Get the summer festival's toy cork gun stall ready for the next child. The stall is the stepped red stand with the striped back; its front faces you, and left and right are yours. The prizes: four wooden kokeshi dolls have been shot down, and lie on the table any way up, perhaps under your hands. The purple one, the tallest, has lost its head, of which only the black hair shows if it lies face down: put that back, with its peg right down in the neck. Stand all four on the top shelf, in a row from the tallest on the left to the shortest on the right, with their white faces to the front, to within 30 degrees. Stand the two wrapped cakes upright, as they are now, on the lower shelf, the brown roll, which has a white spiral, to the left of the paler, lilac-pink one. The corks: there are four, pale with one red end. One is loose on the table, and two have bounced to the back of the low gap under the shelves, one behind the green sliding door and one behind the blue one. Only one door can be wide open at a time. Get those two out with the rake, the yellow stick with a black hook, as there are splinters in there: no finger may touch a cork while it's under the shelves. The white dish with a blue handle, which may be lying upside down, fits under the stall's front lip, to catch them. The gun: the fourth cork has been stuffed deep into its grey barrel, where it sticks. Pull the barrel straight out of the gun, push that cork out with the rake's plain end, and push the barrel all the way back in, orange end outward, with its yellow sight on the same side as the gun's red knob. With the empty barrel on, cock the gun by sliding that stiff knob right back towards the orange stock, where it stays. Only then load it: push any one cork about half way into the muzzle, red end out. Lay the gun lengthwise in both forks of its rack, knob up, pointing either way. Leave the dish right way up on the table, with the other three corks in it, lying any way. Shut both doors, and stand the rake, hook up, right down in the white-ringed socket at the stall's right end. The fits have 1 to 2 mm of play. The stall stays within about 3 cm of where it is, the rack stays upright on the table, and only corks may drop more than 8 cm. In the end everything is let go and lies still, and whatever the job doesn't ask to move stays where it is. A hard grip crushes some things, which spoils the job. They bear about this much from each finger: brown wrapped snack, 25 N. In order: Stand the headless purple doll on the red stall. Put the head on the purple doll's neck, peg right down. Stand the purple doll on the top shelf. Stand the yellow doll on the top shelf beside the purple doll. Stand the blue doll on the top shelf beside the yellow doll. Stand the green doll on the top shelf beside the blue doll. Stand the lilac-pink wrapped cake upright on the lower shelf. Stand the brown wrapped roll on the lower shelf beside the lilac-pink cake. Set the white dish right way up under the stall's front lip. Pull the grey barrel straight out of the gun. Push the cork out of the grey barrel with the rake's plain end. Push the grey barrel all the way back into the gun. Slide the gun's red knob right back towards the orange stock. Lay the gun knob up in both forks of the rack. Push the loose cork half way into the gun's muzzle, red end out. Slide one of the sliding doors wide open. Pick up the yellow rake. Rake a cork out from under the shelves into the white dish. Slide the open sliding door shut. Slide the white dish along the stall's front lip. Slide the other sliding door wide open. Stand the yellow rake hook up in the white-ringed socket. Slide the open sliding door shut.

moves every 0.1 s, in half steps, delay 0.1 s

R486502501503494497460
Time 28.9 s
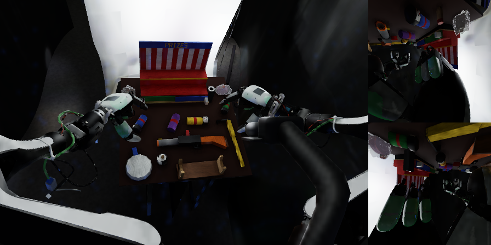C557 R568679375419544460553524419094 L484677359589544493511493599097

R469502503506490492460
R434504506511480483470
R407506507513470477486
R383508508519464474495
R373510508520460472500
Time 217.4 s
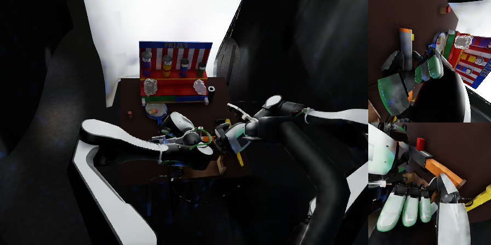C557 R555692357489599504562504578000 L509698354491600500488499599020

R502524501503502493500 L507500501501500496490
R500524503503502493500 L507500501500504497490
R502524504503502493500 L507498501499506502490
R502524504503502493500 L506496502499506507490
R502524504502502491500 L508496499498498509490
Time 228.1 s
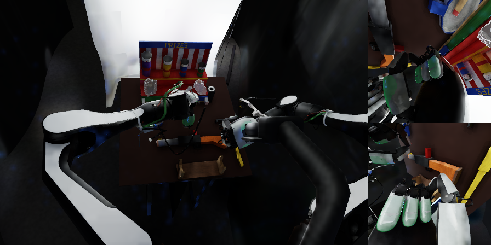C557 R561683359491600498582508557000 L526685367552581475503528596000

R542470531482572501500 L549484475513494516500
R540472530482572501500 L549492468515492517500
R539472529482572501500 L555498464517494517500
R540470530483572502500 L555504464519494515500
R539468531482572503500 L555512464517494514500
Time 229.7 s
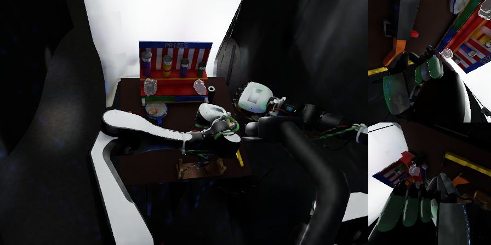C557 R576670373470594484581516443002 L544687359535594505486500599002

R500500500500500500540 L501500498500500500538
R500500500500500500531 L500500500500500500523
R500500500500500500522 L500498500500500500515
R500500500500500500515 L500500500500500500509
R500500500500500500510 L500500500500500500507
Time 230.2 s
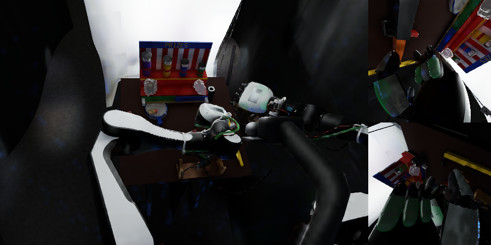C557 R576670373469594484580516443040 L544687359534594506486499599035

R500500500500500500507 L500500500500500500505
R500500500500500500505 L500500500500500500505
R500500500500500500505 L500500500500500500505
R500500500500500500505
R500500500500500500505
R500500500500500500505
L500512500
L500524497
L498536496
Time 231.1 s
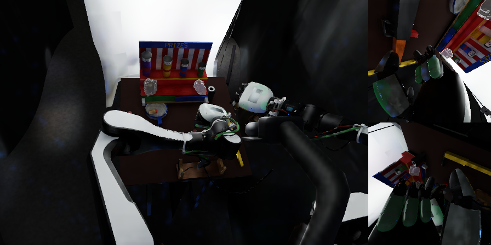C557 R576670373469594484580516443044 L544687359535594506486499599038

L499536494
L500532497
L501524498
L501520498
L501514498
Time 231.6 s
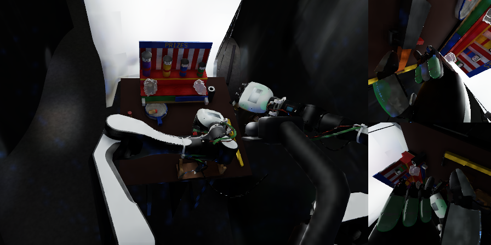C557 R576670373469594484580516443044 L544694358534594506485499599038

L501512498
L501514498
L501518498
L500516500
L500508500
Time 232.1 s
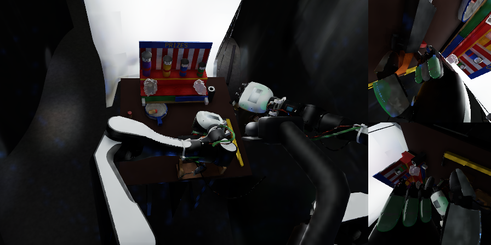C557 R576670373469594484580516443044 L544697358534594506485499599038

hold
hold
hold
L504502501500502500460
L504502501500502500460
L506504499500500500473
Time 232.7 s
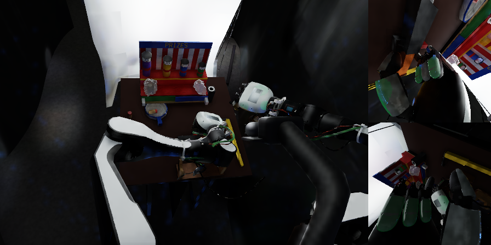C557 R576670373469594484580516443044 L544698358534594506486499599025

L506504499500500500484
L506504499500500500484
L503504500498502499484
L501502498
L501500498
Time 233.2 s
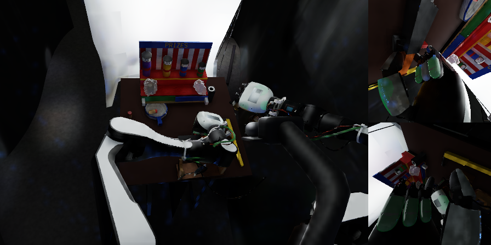C557 R576670373469594484580516443044 L544698359534594506486498599020

L501484498
L501470498
L500460500
L501452506
L498464509
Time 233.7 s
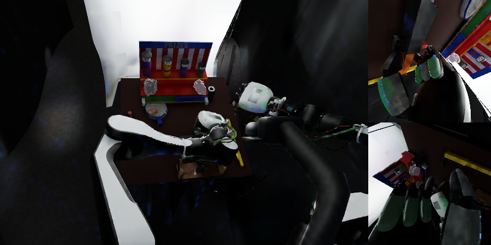C557 R576670373469594484580516443045 L545695357535594503487501599020

L497480507
L496492505
L496494502
L497494503
L497496503
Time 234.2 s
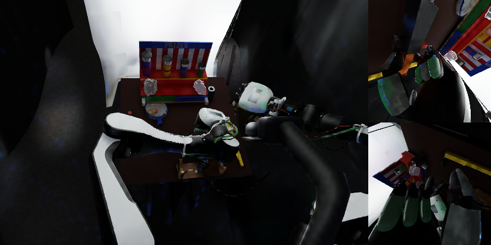C557 R576670373469594484580516443045 L545692358535594504487501599020

L499496504
hold
hold
hold
hold
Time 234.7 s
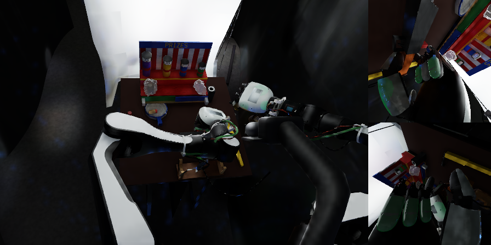C557 R576670373469594484580516443045 L545691358535594505487500599020

R494502501495508503500 L495494506499508502490
R490502500489514507500 L491488511496518502490
R477504497477524515500 L481474520493536499490
R467506494468530520500 L473462527491550498490
R460508488466528532500 L469454526495556493490
R459510484471522539500 L464454522499554489490
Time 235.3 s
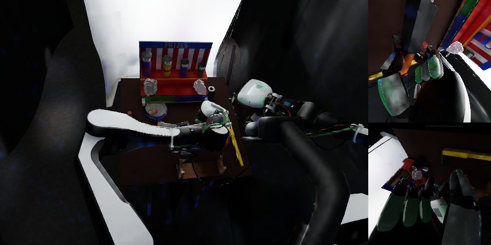C557 R573670373455586476566514427045 L543687360532594490516505599020

R464512481457528522500 L466460511502554488490
R468514479440532501500 L472464500504554485490
R464506481444528506500 L479470491508554481490
R469504493460522511500 L483474483509554479490
R470506489456522519500 L483480476513552477490
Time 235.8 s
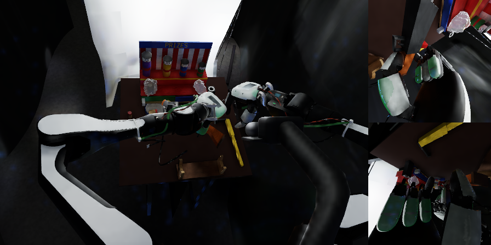C557 R565672368435565460545491411045 L539678360532592478561498579020

R474508484449522518500 L487482474514550473490
R473506486446520518500 L486486470523548472490
R470502489445520520500 L488486467523544465490
R469498490440520521500 L488484467524534455490
R468496492437518524500 L484484469531532456490
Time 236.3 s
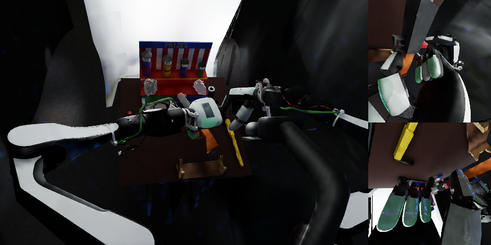C557 R560673364418533453532458415045 L539674353542588479584470544020

R464492491433516525500 L482484468529522454490
R461490491430516526500 L482484468532516454490
R462492487429512525500 L489486466528508456490
R459492487427510523500 L496488463526504459490
R458494482426508522500 L510490459520500462490
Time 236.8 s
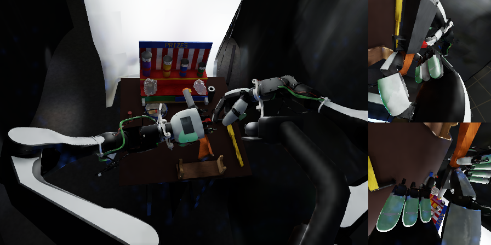C557 R553669362409491459534427441045 L535670348566575495574436518020

R458494479426506522500 L520492457517498463490
R462496474427502520500 L529492454512496466490
R463498473425500519500 L535492454510494469490
R470504476442498515500 L531494461505494475490
R477506481458496510500 L528492466501496480490
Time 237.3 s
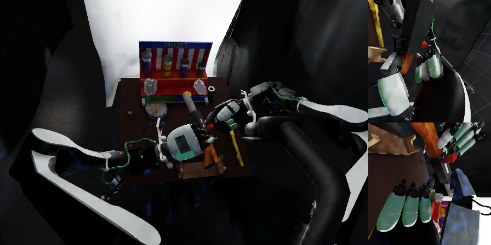C557 R545666358413454484548412493045 L539668340583555512554416507020

R486506489478498505500 L516494480499498489490
R492504494492498501500 L509494489498500493490
R497504497 L503494497
L500494500
L501496498
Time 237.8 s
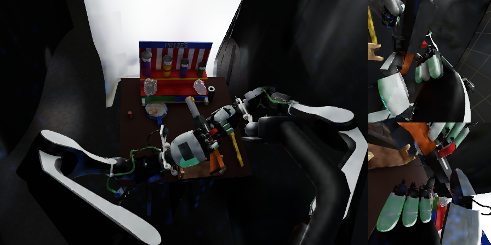C557 R543666356414449490550414505045 L541668337586550513550414507020

L501496498
hold
hold
hold
hold
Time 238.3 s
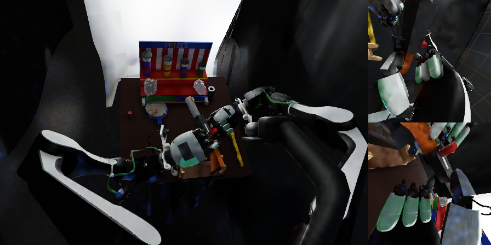C557 R543667356414449490550414506045 L542668337586549513548413508020

R494502498
R488504496499498502500
R476504491499496502500
R469504488
R476502488
R479494491
R482490491
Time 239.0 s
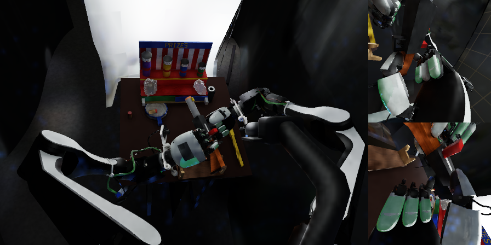C557 R539668354414449489550414508045 L542668337586549513548413508020

R483490492
R488490493502498501500
R493492497
R491492498
R490492497
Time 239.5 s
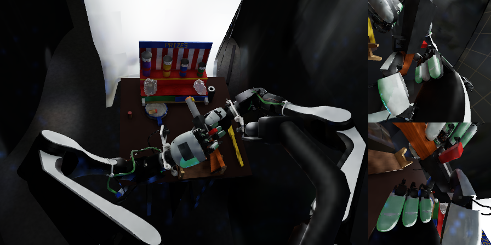C557 R535666352415449488551414509045 L542668337586549513548413508020

R493492497
R498496499
hold
hold
hold
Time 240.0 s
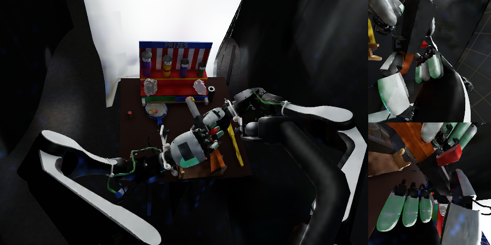C557 R534665352415449488551414508045 L542668337586549513548413508020

hold
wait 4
R501498498500500500460
R501496498500500500460
R503496497500500500465
R503500497501500498476
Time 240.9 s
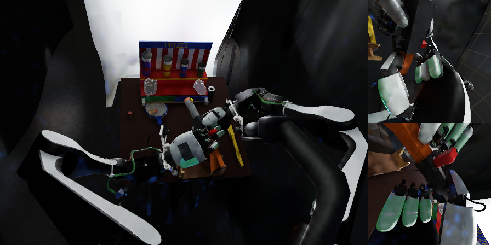C557 R534665352415449489551414508029 L541668337586549513548413508020

R503500497501500498476
R501500498500500500476
hold
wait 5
L499500502500500500526
L499500502500500500526
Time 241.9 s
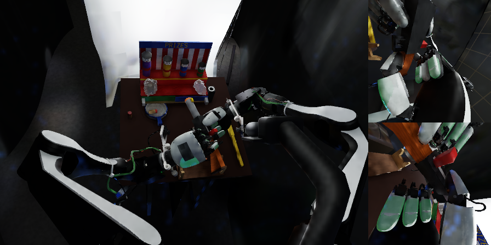C557 R534664352415449489551414508029 L542668337586549513548413508020

L500500500500500500521
L498502499500500500512
L498504499499500502508
L498504499499500502506
L500504500499500502505
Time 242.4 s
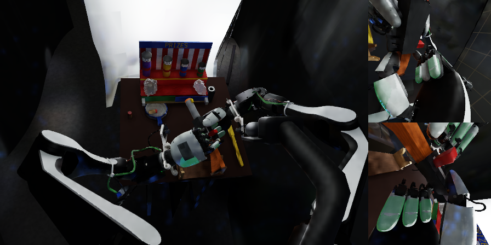C557 R535665351415449488550414507029 L542667337587548513547412507034

L500502500500500500505
L500502500500500500505
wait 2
L491494495
L482490493
L465482489
L452474487
R505500497501494496490 L448480497497498503500
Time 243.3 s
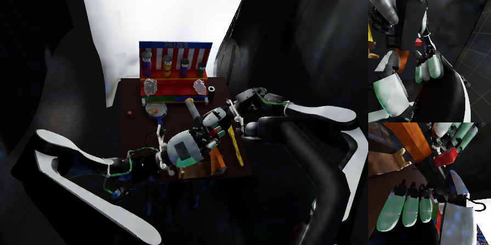C557 R535665351415449488550414507029 L538665335587548513547412508036

R508500493503490493490 L450490508494496508500
R511500486508480483490 L428504532481490518500
R514500483510472478490 L404514551469486526500
R513498477515464476490 L383516565461484533500
R509496474516460474490 L375512569458484536500
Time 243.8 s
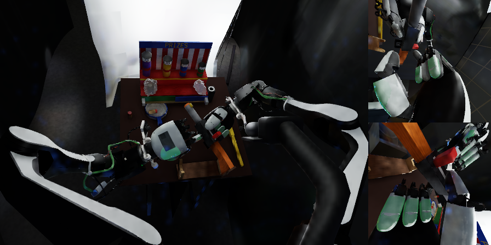C557 R537666349412459476539409510029 L527664337583555506553418522036

R501496470520458472490 L379508567459482531500
R498496468521458474490 L385508566459482528500
R494498469525456476490 L397512563458480523500
R492500468525456476490 L405514567462478521500
R488504470525456479490 L412518568463474517500
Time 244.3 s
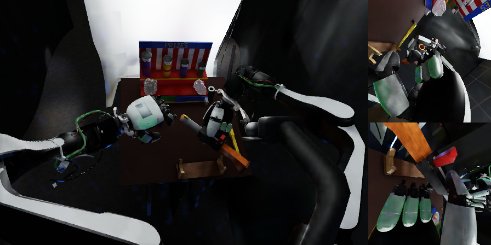C557 R540666342420490441511401501029 L501669351570570484563450559036

R488508470526454480490 L415520570465470515500
R491516470527452483490 L422524571466466514500
R491520470527450486490 L426528572470464512500
R491528467524448489490 L438534570472464509500
R492532465523448490490 L445540568472464509500
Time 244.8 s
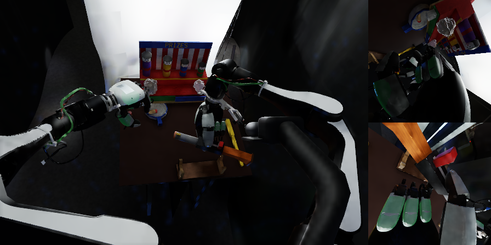C557 R539670337446516417498402481029 L483675365568570479548479585036

R493536461521446494490 L451544563475466508500
R493538461517446495490 L457544563481466508500
R494534467513456497490 L469536547485474506500
R493528474508468499490 L482528535489482504500
R497514485504482501490 L493516518495492503500
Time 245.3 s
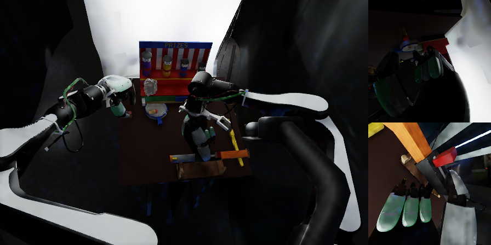C557 R538677329481531407504405468029 L472684378569570484523498597036

R499506494503492500490 L502506507
L503502503
R500504503
hold
hold
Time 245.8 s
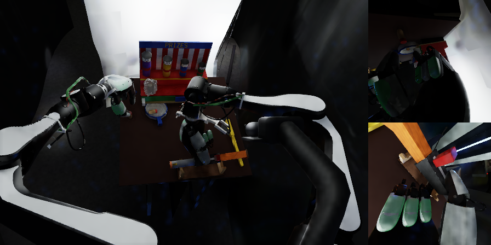C557 R538678328486532406505406467029 L472685379569571485522500598036

hold
hold
hold
R500506503497504500490 L500506500501496498494
R501514506494506501490 L500510500501492498494
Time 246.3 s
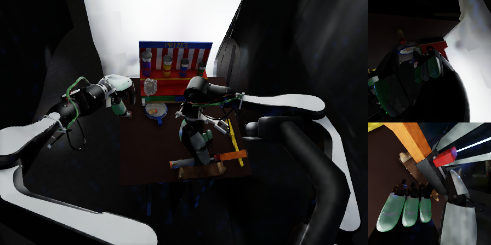C557 R538678328487532406506406467029 L472685380569571485521499598036

R499522507493508502490 L501522496498488499500
R501530508493510502490 L502530494497486500500
R501526506496508502490 L505534494496490499500
R500520503 L509532492495494496500
R500514500 L507530495
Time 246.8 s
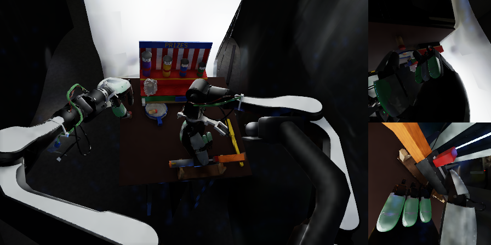C557 R538684329481528406505405471029 L471690381570571493512499599035

R498510499 L505522497
R500512500 L501516498
R500514500 L503512500
R499516502 L501514498
R500510500 L501510498
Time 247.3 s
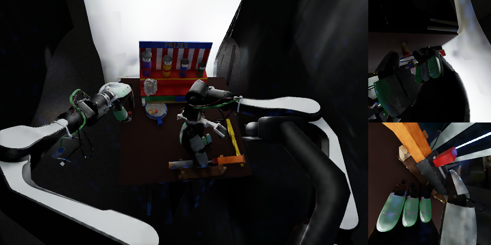C557 R538686329481528406505405471029 L472694380571570492511500599035

R500508500 L501506498
R499508502
R499506502
R499504502
hold
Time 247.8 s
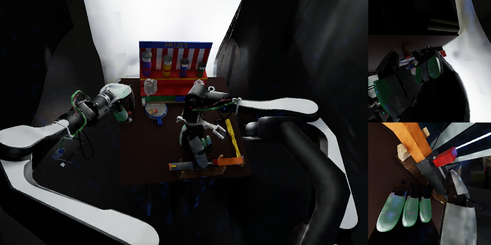C557 R538688328481527406505404471029 L472695380571570492511500599035

hold
L500500500500500500467
L501498498500500500467
L503498500500500500479
L501498498500500500492
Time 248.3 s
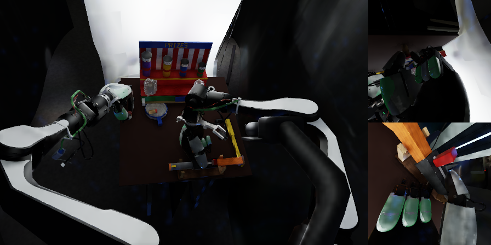C557 R538688329481527406505404471029 L472695380571570492511500599013

L500500500500500500492
L500500500500500500492
L500492500
L500486500
L499470502
L496456502
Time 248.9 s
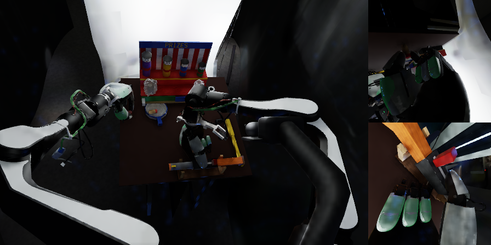C557 R538688329481527406505404471029 L472693380571570492512500599013

L497462497507506503492
L496474492512514507492
L507490475523532513492
L516496464533548519492
L525500450537558517492
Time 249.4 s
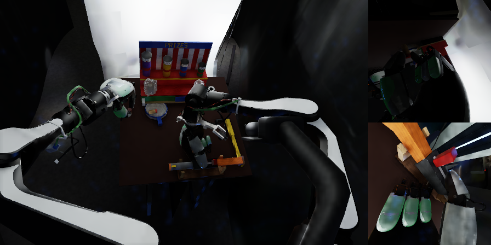C557 R538688329481527406505404471029 L473688378564576490527490596013

L526498446539560516492
L523498444540560517492
L523496444541558516492
L523496444541558516492
L521496442540558514492
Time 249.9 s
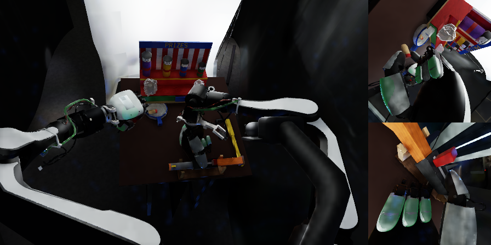C557 R538688329481527406505404471029 L479687366544589493572469562013

L520498444541558513492
L518498445542558511492
L517500447542558511492
L519502448542558511492
L520504447544558510492
